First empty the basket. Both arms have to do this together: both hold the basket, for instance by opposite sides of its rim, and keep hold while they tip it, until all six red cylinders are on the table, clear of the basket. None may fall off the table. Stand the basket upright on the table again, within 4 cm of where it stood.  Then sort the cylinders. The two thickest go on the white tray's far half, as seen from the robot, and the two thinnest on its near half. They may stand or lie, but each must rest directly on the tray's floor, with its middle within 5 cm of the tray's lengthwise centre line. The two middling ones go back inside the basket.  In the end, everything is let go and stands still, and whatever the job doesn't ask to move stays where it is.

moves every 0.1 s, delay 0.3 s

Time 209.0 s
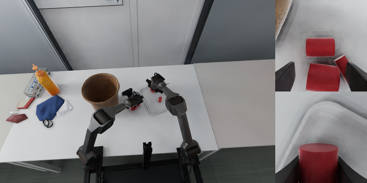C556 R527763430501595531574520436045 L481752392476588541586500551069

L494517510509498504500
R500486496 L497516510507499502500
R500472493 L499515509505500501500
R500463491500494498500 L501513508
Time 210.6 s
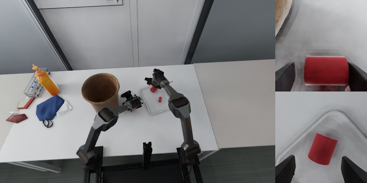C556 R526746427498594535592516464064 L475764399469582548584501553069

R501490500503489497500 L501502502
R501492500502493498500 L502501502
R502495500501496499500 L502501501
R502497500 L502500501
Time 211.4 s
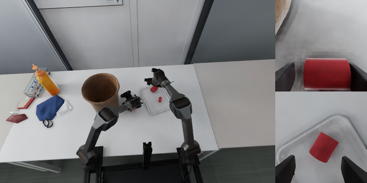C556 R526743426495593537597513481064 L475765399469582548584501554069

hold
hold
hold
hold
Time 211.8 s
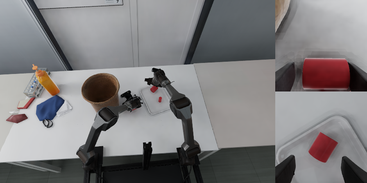C556 R527742426495593537597513481064 L475765399469582548584500553069

R500500501500500500509 L501500500500500500460
R500500501500500500509 L500500500500500500460
R500500501 L500499500500500500460
L500500500500500500460
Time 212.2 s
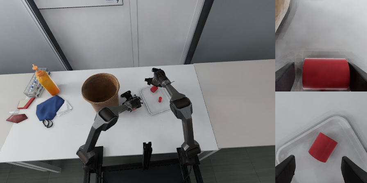C556 R527742426495593537597513482067 L475765399469582549584500553062

L500500500500500500460
L500499500500500500460
hold
hold
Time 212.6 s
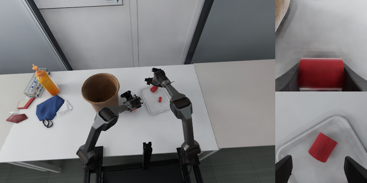C556 R527742426495593537597513482073 L475765399469582548584500553048

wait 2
L502486497
L503473494
L505460491
L507452490501501499490
L509451488
L506466490
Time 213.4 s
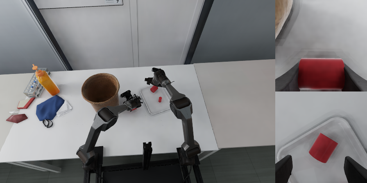C556 R527742427495592538597513482073 L475762399469582548584500554048

L508467491501503500490
L511464492502505499490
L515457492503507499490
L512465494503505499490
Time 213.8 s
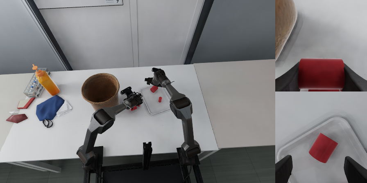C556 R527742426495592538597513482073 L477749397470581550585499553048

L510465494503505498490
L508462493503506498490
L509455493504507498490
L508465494503505498490
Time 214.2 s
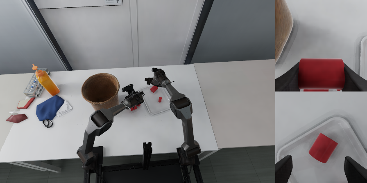C556 R527742426495593538597513482073 L481738396474580554588496547048

R495502496 L504464495503505497490
R489503492499502499500 L499461495503505496490
R484504488 L497454495503506495490
R487503490 L498464496502504496490
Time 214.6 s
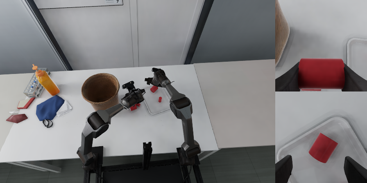C556 R527742426495593538597513482073 L484727395480578559591492541048

R485504486498502498500 L491466498501503496490
R482504484499502498500 L483466499501502496490
R480504481498503498500 L478461500501502494490
R485503485499502498500 L484469499501501495490
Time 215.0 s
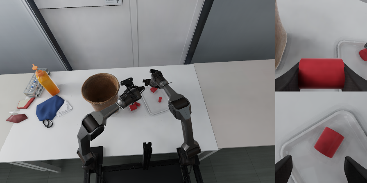C556 R522743424496593537597512481073 L484715394487577563593487535048

R485501486499503498500 L480473499500501496490
R485502485499503498500 L474474500499501496490
R484502483499503498500 L469473500498501495490
R482503481499503497500 L462479501497500495490
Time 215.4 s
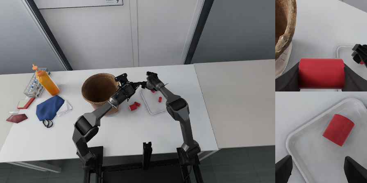C556 R516745419498594535597510479073 L478705395491577564592482535048

R481504480499503497500 L459487501496499496490
R485503483500503498500 L466493500496500498490
R487503485500502498500 L468506499493500500490
R488503485500502498500 L467515499491499501490
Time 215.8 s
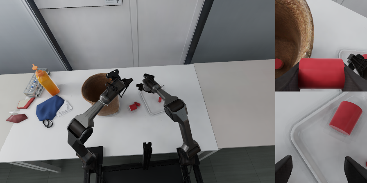C556 R511746415501594534597508476073 L467698395495578562591478536048

R489501487500502498500 L469518498491499501490
R490502486499503498500 L470523498490498501490
R489502486499502498500 L472527498489498501490
R490502487500502498500 L475527498490498501490
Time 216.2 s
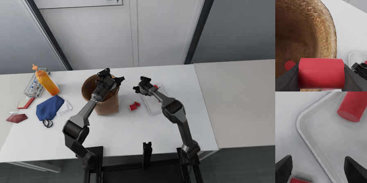C556 R506747410503594534596507474073 L455700396494583556590480539048

R490503488500502498500 L477533498489498502490
R491504488500502497500 L479538498487498502490
R493505488499502497500 L482537498488498502490
R492505488499502497500 L484539499488499501490
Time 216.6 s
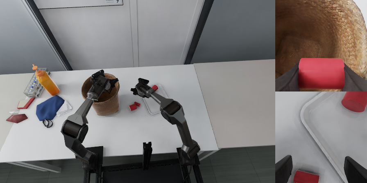C556 R502748406504594534596506472073 L445707396491588547588485544048

R492505488499502498500 L485541499487499501490
R493503491 L489534499490499501490
R493503491 L491536499490499501490
R492503490501502498500 L492539499490499502490
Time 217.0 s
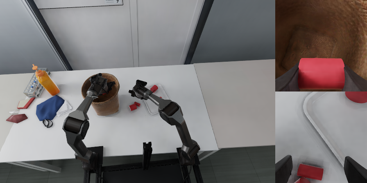C556 R499749403506594533596504471073 L438719396488593535587493549048

R495503493 L495529500493499501490
R495504492 L496530500493499501490
R494504491 L496531501493500501490
R494505490499501497500 L496535500492500501490
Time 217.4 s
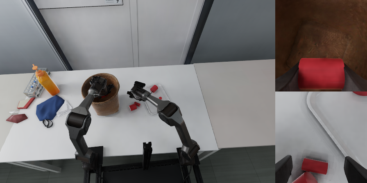C556 R496749400506594534595505470073 L434730395486596524586500551048

R495505490499502497500 L496536499492500501490
R494504490500502497500 L498534499493499501490
R494502491 L499532499494499500490
R495501493 L499529498495500500490
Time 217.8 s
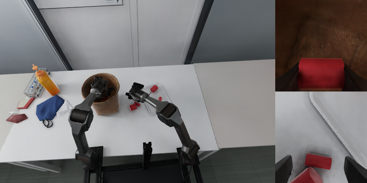C556 R494750398507594534595504469073 L433740395483597515585506552048

R495501493 L499527498495500500490
R496502494 L500525498496500500490
R497502494 L500523498
R498502495 L501516498
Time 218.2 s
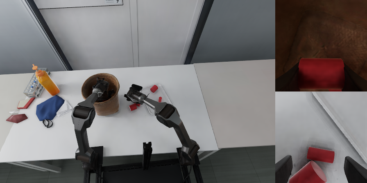C556 R492751395509594534595503468073 L432750395482598509585511551048

R499502496 L501514499
R499502496500502498500 L501512499
R499502496 L501512499
R499501496 L500512498
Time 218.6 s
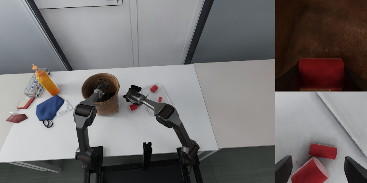C556 R490751394509594534595503468073 L431756395482598506585513551048

R499500496 L500511498
R499500497 L500510498
R499500497 L500509498
R499501497 L500509499
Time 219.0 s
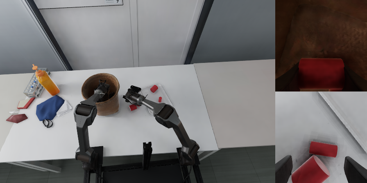C556 R490752393510594533594502467073 L431759395482598506585512550048

R499500497 L500507499
R500500498 L500505498
L500504498
L500503498
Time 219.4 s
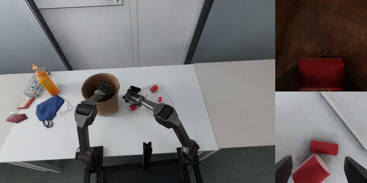C556 R489752393510594533594502467073 L432761395482598506585512551048

L500503498
L500503498
L500502498
hold
hold
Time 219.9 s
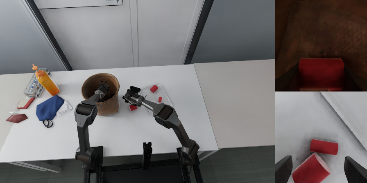C556 R489752392510594533594501467073 L432762395482598506585512551048

hold
hold
R502504500 L500500500499500501515
R504508501500499500500 L500500500499500501515
R505514502 L500500500500500500511
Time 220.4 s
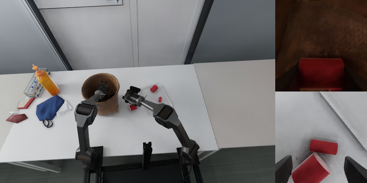C556 R489752392511594534594501466073 L432762394482598506585512551048

R506517502500498500500
R504517505 L501485501
R504516507 L501471500
R504514507 L502458502503500498500
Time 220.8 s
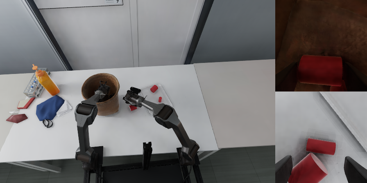C556 R490754391512594533594500467073 L431763394482598506585513551061

R504512506 L504451503506501496500
R503510505 L505450503508501494500
R502507504 L504465502506501495500
R502506504 L503465502507500495500
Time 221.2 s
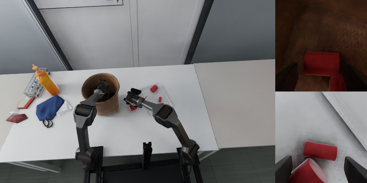C556 R491759393511594533595500468073 L431755395482598508585511552061

R503507504 L503462501508501494500
R503508504 L504454501510501493500
R503506504 L503465501508501495500
R503506504 L503464499508501495500
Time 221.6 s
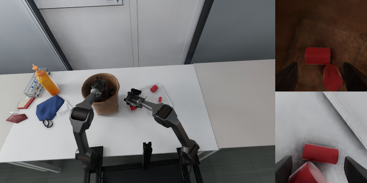C556 R491761393511594533595500468073 L433743396487598516586503552061

R503506504 L502461498508501494500
R502507504 L502454497510501493500
R502506503 L501465498508501494500
R502505503 L501464496508501494500
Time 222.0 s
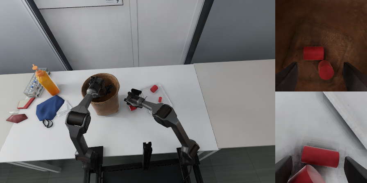C556 R491762394511594533595500468073 L433732397492596525586494551061

R503505503 L500463495509501494500
R503505503 L499461494509501494500
R503505503 L500464494509501495500
R503505503 L500470495507501495500
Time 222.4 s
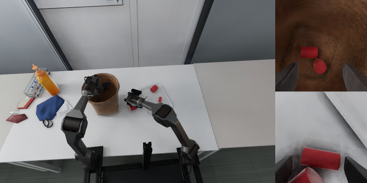C556 R491763394511594533595500468073 L434720396497594534585484550061

R502504502 L500475496506501496500
R502504502 L500479496505501497500
R502503502 L500482497505501497500
R502503502 L500483497504501497500
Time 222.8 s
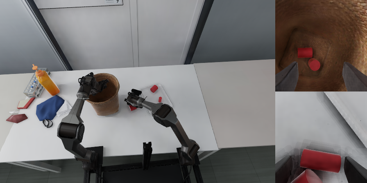C556 R492764395511594534595500468073 L433711394501591542584476548061

R502503502 L500485497504501497500
R502502501 L500485498504501498500
R501502501 L500485498504501498500
L501487498503501498500
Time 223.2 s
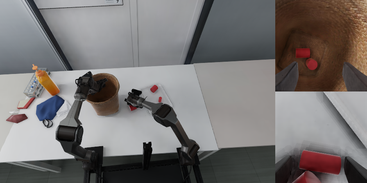C556 R492765395511594534595500468073 L433706393503589546584472547061

L501490499503501498500
L501491499
L501493499
L501494500
